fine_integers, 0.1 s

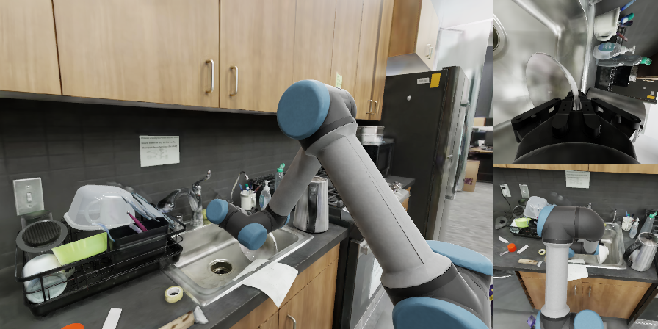R 586 16 173, 26 -83 -49, 18 -45 87, 7. Camera -104 608 579, 79 -60 -17, -60 -80 2
58566,1609,17314,20532,3498,1665,677

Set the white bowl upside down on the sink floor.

57491,672,17564,19483,2780,1655,7
